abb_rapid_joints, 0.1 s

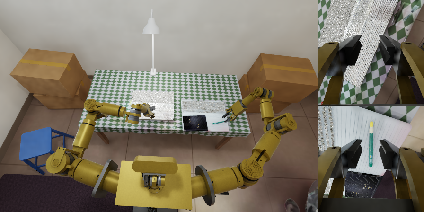R joints -12 31 21 -38 90 97 69, 511 -552 77, -7 25 -97, -96 -27 0, 31. L joints -7 84 1 -91 -71 83 -35, 485 51 187, 40 -20 -89, -86 -42 -29, 30. Camera -122 -13 1330, 50 1 -86, 5 -100 1
T_ROB_R: MoveAbsJ [-12.2,31.3,20.7,-38.0,90.3,96.9,68.6], vmax, fine, tool0;
T_ROB_R: g_MoveTo 30.8;
T_ROB_L: MoveAbsJ [-6.5,83.7,1.2,-91.4,-70.9,83.0,-34.8], vmax, fine, tool0;
T_ROB_L: g_MoveTo 30.4;

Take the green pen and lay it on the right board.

T_ROB_R: MoveAbsJ [-9.9,31.3,20.8,-37.3,89.4,98.5,68.5], vmax, fine, tool0;
T_ROB_R: g_MoveTo 32.4;
T_ROB_L: g_MoveTo 31.9;
